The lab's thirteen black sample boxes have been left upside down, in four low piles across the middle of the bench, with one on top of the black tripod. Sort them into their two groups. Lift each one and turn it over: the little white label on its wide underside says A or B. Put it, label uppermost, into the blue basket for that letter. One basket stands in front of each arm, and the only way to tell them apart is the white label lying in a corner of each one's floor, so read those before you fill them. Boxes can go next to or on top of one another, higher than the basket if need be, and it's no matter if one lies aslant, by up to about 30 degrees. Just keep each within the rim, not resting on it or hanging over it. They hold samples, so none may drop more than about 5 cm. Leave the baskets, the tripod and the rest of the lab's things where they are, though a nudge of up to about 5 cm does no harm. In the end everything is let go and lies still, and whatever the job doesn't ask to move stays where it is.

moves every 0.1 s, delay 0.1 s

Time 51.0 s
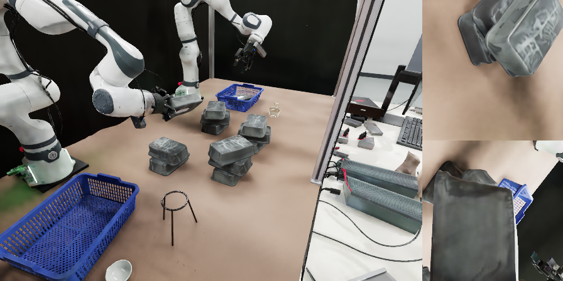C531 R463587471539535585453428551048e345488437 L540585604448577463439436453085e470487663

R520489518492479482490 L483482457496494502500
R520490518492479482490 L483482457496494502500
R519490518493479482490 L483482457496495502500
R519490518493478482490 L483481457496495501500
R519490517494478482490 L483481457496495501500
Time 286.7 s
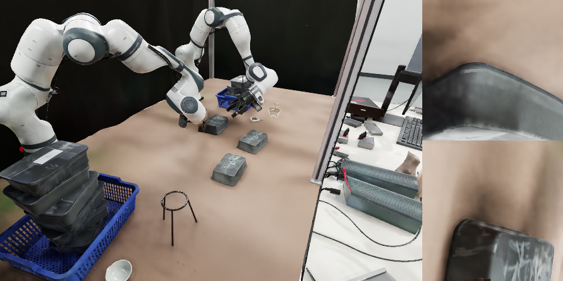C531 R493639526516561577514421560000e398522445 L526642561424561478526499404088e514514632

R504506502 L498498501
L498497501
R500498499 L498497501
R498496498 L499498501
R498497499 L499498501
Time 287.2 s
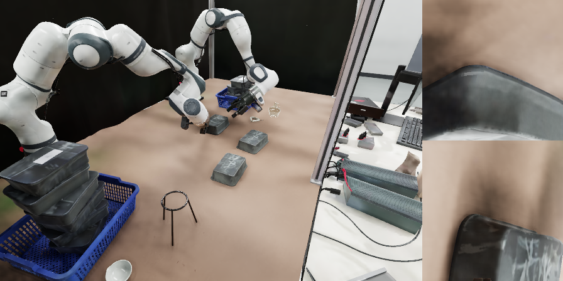C531 R494641526516562577513421560000e400524446 L526641561423560479526499403088e515515632

R497497499
R497497499
R497497499
R497497499
R497497499
R497497499
R497498499
R496499499
R496500499
R496501499
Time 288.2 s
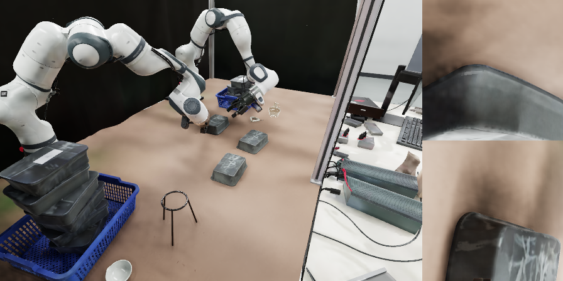C531 R494640526516562577513421560000e399524446 L526641561423560479526499403088e515515632

R497500499
R498500499
hold
hold
hold
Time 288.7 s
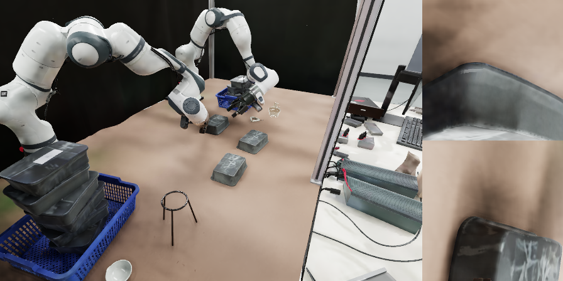C531 R493640526515562577513422561000e399524446 L526641561423560479526499403088e515515632

hold
hold
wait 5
R501511504 L497511498
R502519507 L494520497
R503525510 L492526496
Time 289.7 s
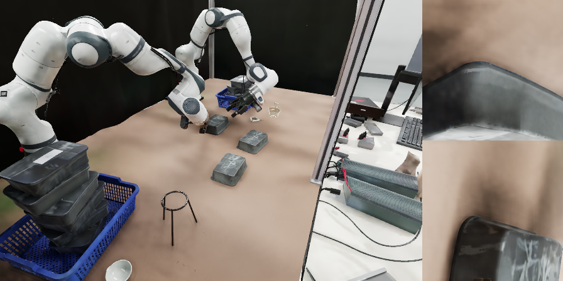C531 R493641526515562577514422561000e399524446 L525642561423560480526500403088e514515631

R504524510 L494524496
R507525512 L496525494
R511523512 L498524493
R513521513501501497500 L498523492
R514520512501501497500 L498522492
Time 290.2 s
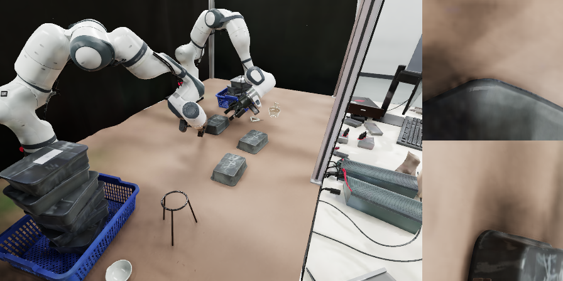C531 R490647527513563577515422561000e401527446 L522648562423561481525502403088e515516630

R515519512501501497500 L498520492497499500500
R515518512501501497500 L499519491497499500500
R515517512501501497500 L499518491496499501500
R514517512501501496500 L498518491496499501500
R514514510501501496500 L499516491496499501500
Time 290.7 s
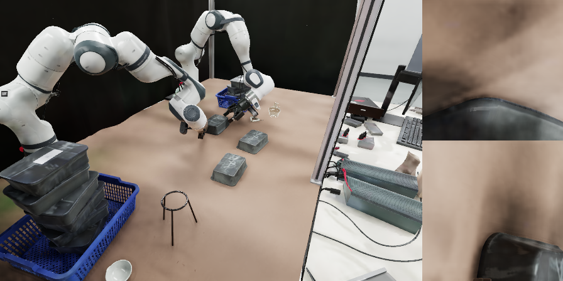C531 R491650528513563577515422561000e402529447 L521651562424562482525503403088e516518629

R513512509501501497500 L500513490496499501500
R513509509501501497500 L501511490496499501500
R513508509501501497500 L502509489496499501500
R513508508501501497500 L502509489496498501500
R512508508501501497500 L502509489496498501500
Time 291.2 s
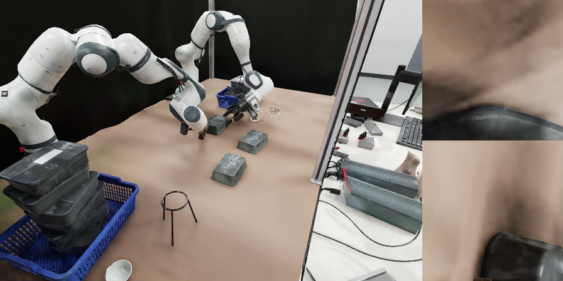C531 R491651529513563577515422561000e403531448 L520652562423562482525503403088e516519628

R511508507501501497500 L502508490496498501500
R508506506 L501506492
R506503504 L502503494
R503499502 L501500496
R501497500 L501498497
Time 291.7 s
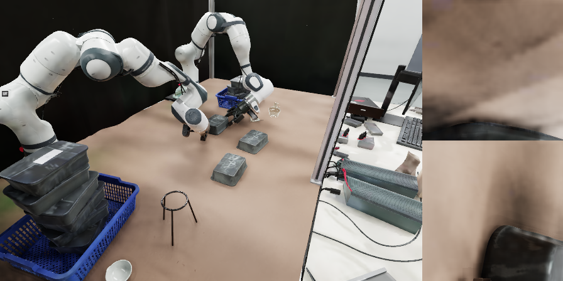C531 R494654531515562577513422561000e405534449 L521655560423561479526500404088e517521627

R499496499 L500497499
R498497499 L500497500
R498497499 L499498502
R498498498 L499498502
R498498498 L499498502
R498498498 L499498502
R498498498 L499498502
R498498498 L499498502
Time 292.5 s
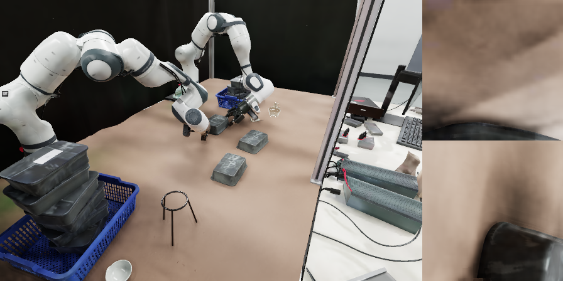C531 R495654531516562577513421560000e405535449 L521655559423560478526499404088e518521627

R498498498 L499498502
R499498500 L496499497
R499498503 L493499493
R500499505 L491499488
R501500507 L491500486
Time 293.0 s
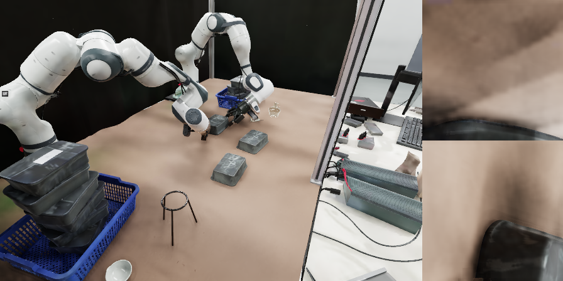C531 R495653531516562577513421560000e405535449 L519654557423560478526498404088e518521627

R503500508 L491501485
R504501509 L492503484
R505501508 L495503487
R505501508 L495503488
R505501508 L495503488
R505501508 L495503488
R504501508 L494500485506498499500
R504501507 L493496482510497499500
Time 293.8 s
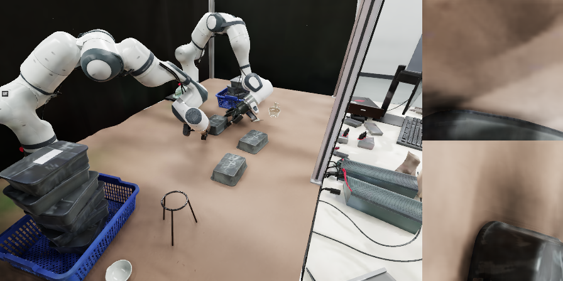C531 R495653532516562577513421560000e405534449 L518654556423560478527500404088e517521626

R503501506 L492492480513496500500
R502501507 L491488479514495500500
R501501507 L491484478515493502500
R499501508 L490480478517492504500
R497502509 L489479478518491507500
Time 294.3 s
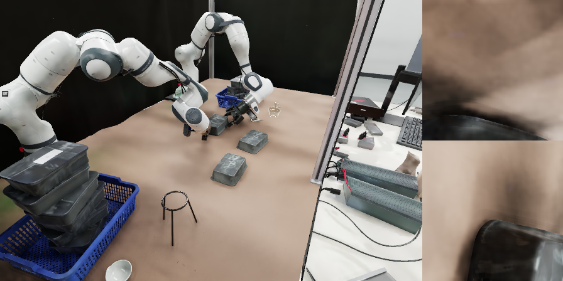C531 R496653530517562577513422561000e405534448 L519652555424562483535518408088e515520625

R496501510 L488479477519490507500
R495501511 L489481477519490506500
R495501511 L489484477520489505500
R494500512 L489486477521488504500
R494499512 L490489478521488503500
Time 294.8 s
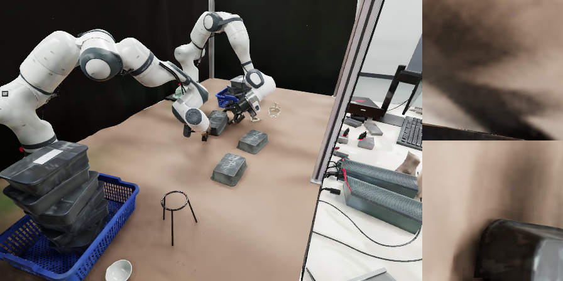C531 R496654528517563576514422561000e405534448 L517645554420559487544542421088e513519624

R494498513 L491492479520487502500
R494497513 L492494480520486502500
R494496513 L493497481519484503500
R494495513502498501500 L494498482518482503500
R494495513503498501500 L494500483517481505500
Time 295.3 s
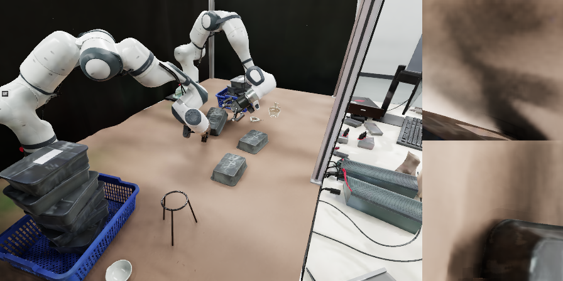C531 R496655527517564575514423562000e405534448 L516640552419558488553561442088e511518623

R494494512503498501500 L494502484517480506500
R494494513503498501500 L492503486517479507500
R494493513503498501500 L492505487516478507500
R495493513503498500500 L491506489515478507500
R495492513503498500500 L491508490515478507500
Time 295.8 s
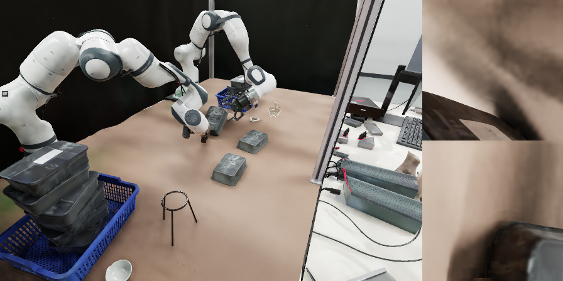C531 R495656527517564575515423562000e405534448 L515637551417551478556577468088e511517624

R495491514503498500500 L491509492515479508500
R496491514503498500500 L491511494515480508500
R496491514503498500500 L492512496514481509500
R496490514503498500500 L492513497514482510500
R496490514503498500500 L492515499513482511500
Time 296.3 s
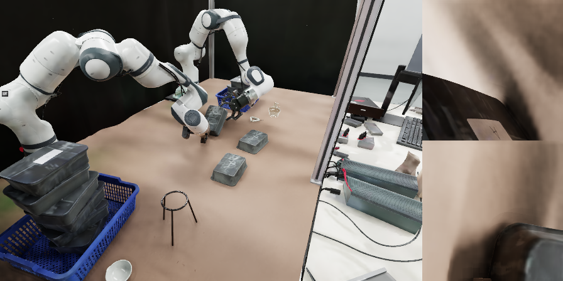C531 R495656527517564575515423562000e405534448 L512636550416543467548587492088e511516626

R497490514503498500500 L492515500513483511500
R497490514503498500500 L493516501513483510500
R497490514503498500500 L493516502514483510500
R497490513503498500500 L495514504514483509500
R496490513503498500500 L495511506515483508500
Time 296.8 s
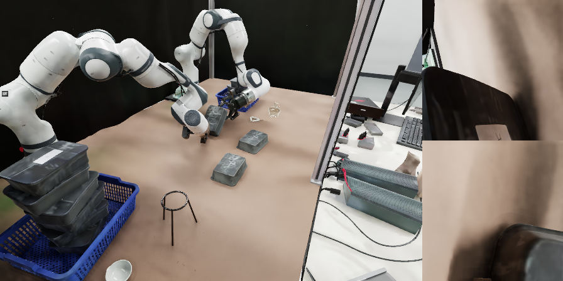C531 R495656527516564575515423562000e405534448 L511636552418535454533594512088e512515627

R494490510503498500500 L496508509514485507500
R492490507503498500500 L496506511513487505500
R491490505503498500500 L497504511512489504500
R492490502503498500500 L497503509509492502500
R491491498 L497502509507494501500
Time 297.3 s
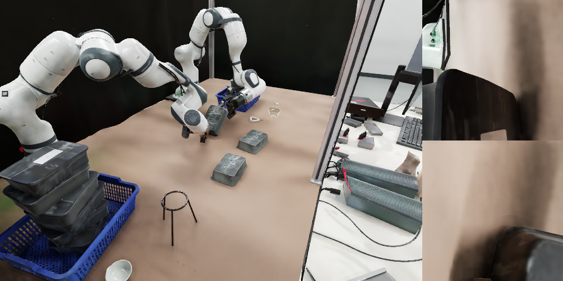C531 R494656528516563576515423562000e405534448 L510636554422533447522594527088e511513629

R489491495 L498500509505495501500
R488492492 L499499510505495502500
R487492489 L500497511505495502500
R487495487 L501496511504496501500
R487498486 L502494509502497501500
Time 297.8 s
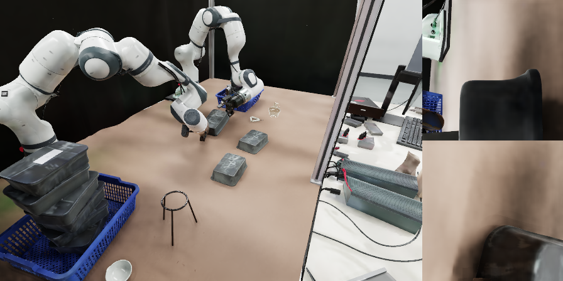C531 R493653529516562577514422560000e404533447 L509637556423533446518593531088e511512630

R488500487 L502493508
R488501488 L503493507
R489501489 L502493506
R489501489 L502493506
R491500490 L502494505
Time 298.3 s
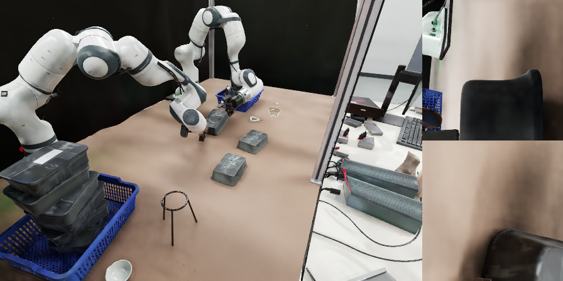C531 R491654527515562577514421560000e404531446 L510637557424534445517593532088e510511631

R494499493 L501495504
R497499497 L500497502
hold
R500500502
R501501502
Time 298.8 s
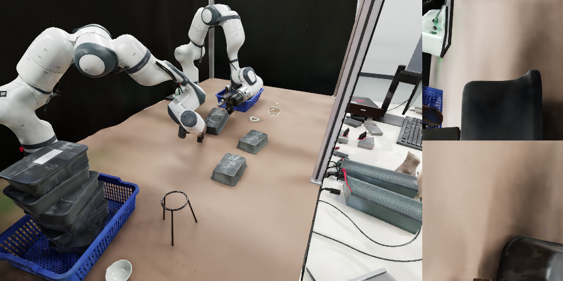C531 R489653526515561578514421560000e403530445 L510635558424534444517593533088e509510632

R502502501
R502502500
R502502500
R502502500
R502502500
R502502500
R502502500
R503502502 L498500497503502499480
R504502504 L496499495505503498480
R505502505 L495497492507505498481
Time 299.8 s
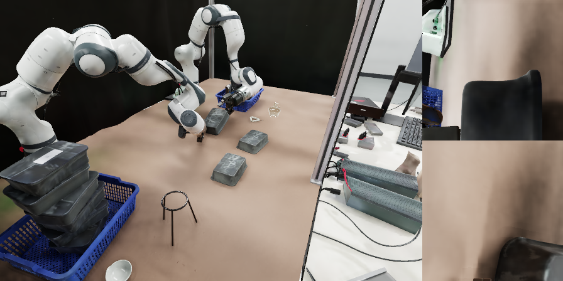C531 R489653526514561578513421560000e403530445 L509635557424534445517592534070e508510631

R506502506 L494496492509506496500
R507502506 L494496493510507495500
R508502506 L495495495509507494500
R508503505 L496495498507506495500
R509504505 L497495499507505495500
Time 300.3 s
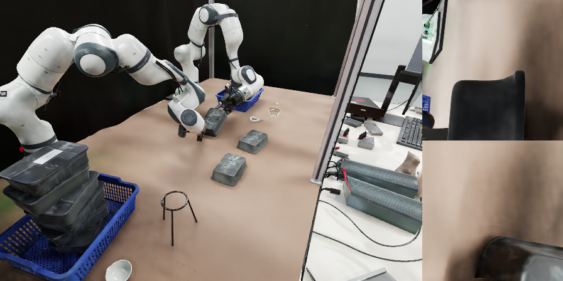C531 R489652528514561578513421560000e403530446 L507634553422540451520589541068e506509630

R510504505 L497496499508505495500
R510504505 L498497499507505495500
R509505505 L498498500505505495500
R509505504 L499499501503504496500
R509505504 L500500503502503496500
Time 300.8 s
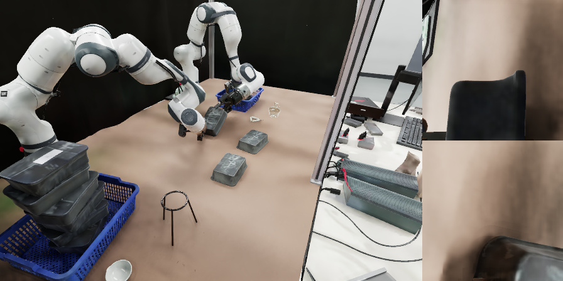C531 R489652528514561578512421560000e403530446 L506632552422544456523586545068e503507629

R509505503 L501501504502503497500
R509505503 L501501504502503497500
R508506503 L501499502502502497500
R505505502
R503504501
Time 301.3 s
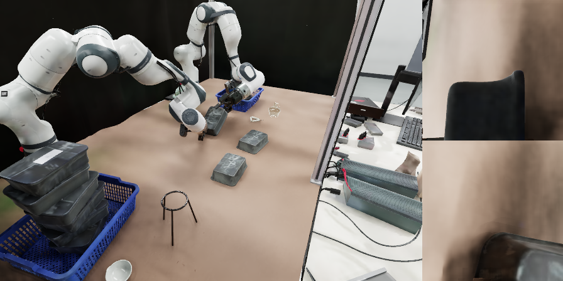C531 R491653529515561577514421560000e404531447 L507633553422547458526585546068e503507630

hold
L499501501
R499499498 L499502502
R498499499 L499502502
R498499499 L499502502
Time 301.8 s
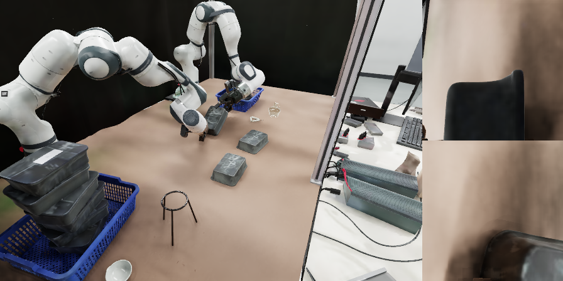C531 R492654529515561577514421560000e404533447 L506632553422547459527585546068e502506630

R498499499 L499502501
R498499499
R498498499
R498498499
R498498499
R498498499 L500500500499500501460
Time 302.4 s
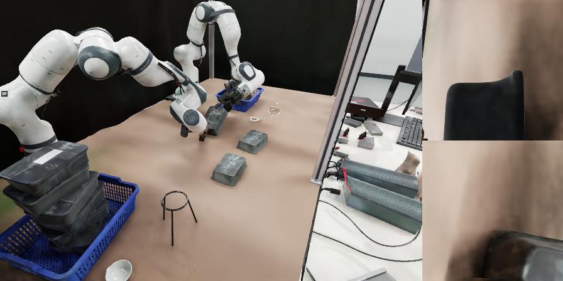C531 R492654529515562577514421560000e404533447 L506633553422547459527584547068e502506630

R498498499 L500500500499500501460
R498498499 L500500500499500501460
R498498499 L501500500499500500460
R498498499 L501500500499500500460
R498498499 L501500500499500500460
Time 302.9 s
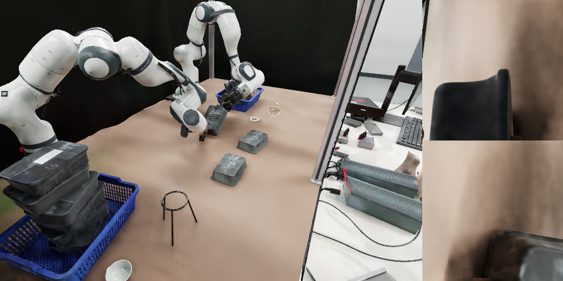C531 R492654529515562577514421560000e404533447 L506633553422547459527584547051e502506630

R498498499 L501500499499500500460
R498498499 L501500499
R498498499 L500500499
R498499499 L500500499
R498499499
R498500500
hold
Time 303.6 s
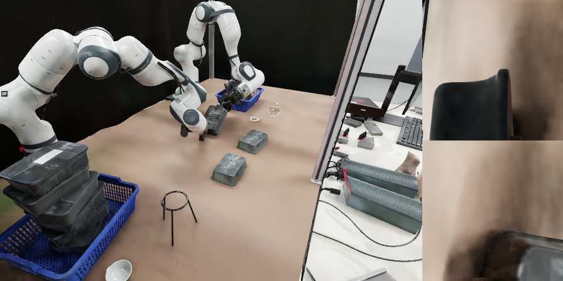C531 R492653529515562577514421560000e404532447 L506633553422547459527585546051e502506630

R497494492 L500485499
R496488484 L500470499
R495482478 L500458499
R494478474 L500446498498501500490
R492476473 L499440498498502499490
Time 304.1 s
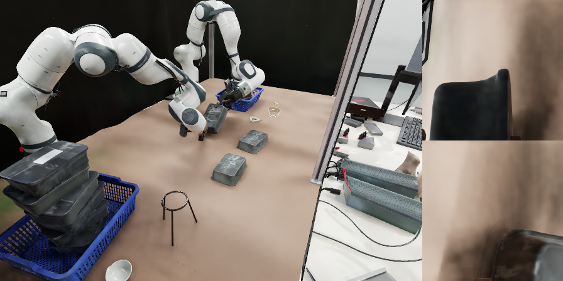C531 R491649523516562577514421560000e401527444 L507624551422546457527586543051e499503633

R491477475 L498442500497502498490
R492473479 L496448497493505495490
R493469483 L493454494489508493490
R494465484 L491465490485511491490
R495462484 L490474487482512489490
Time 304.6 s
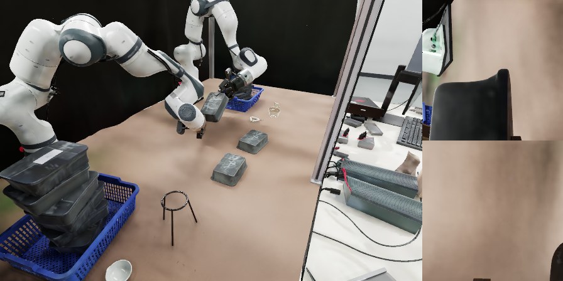C531 R490640515515562577514421560000e397520440 L506608548422545456534589530051e494498638

R495462482501499499500 L491480483481513489490
R495462480 L493482480480512489490
R496465477502499499500 L495482478480512489490
R497468475503499500500 L495481476479511490490
R499470473504499500500 L496481474479510490490
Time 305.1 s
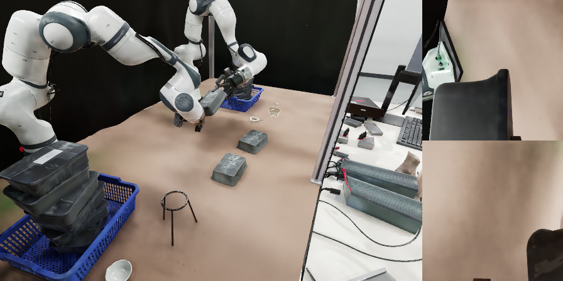C531 R488625507516560579513420558000e389511437 L503603541421545457551586497051e492497638

R500471472504498499500 L495481472479510490490
R501473470505498499500 L495482472479510490490
R502475469505498499500 L496483471478510490490
R503476468505498498500 L497484470478510490490
R504477468506498498500 L497485470478510490490
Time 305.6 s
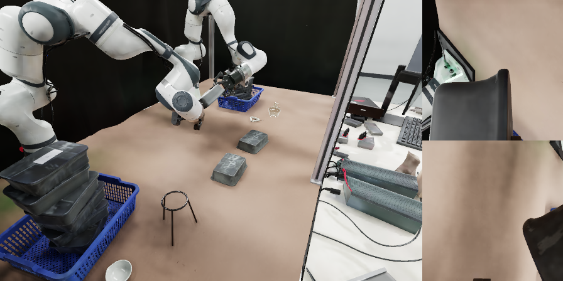C531 R488616494514555582513416553000e384507432 L501597534421543456559573466051e492497637

R504477468506498497500 L497486469479509490490
R504477468506497496500 L497487469479509490490
R505476468506497496500 L498488468479509490490
R507476468506497495500 L498488468478509490490
R509475468506497495500 L498488467478509490490
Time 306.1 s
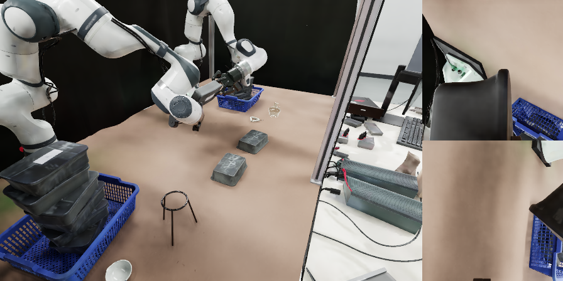C531 R487609481513548586513413547000e382505427 L499592526420541455561552440051e492498635

R511475468506497494500 L498488467478509490490
R512475468506497494500 L498488467479509490490
R513475467506497494500 L498488467479508490490
R513477469506497494500 L499488468480508490490
R513479472505497495500 L499489470482507491490
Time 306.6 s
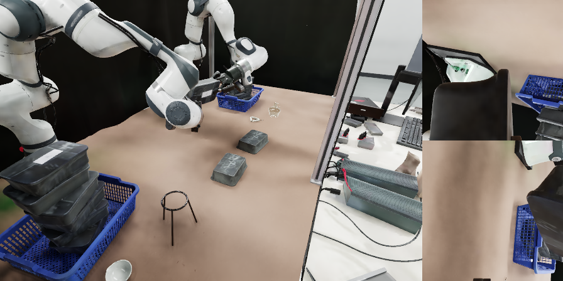C531 R487601469513542590512410541000e380504422 L497588519420540455557528423051e492499633

R513483477505497495500 L499490473484505493490
R513489486503497495500 L500493478489503495490
R514492489503497495500 L500495481491502496490
R514493491503497495500 L501495482492502497490
R514494491503497495500 L501494482493501497490
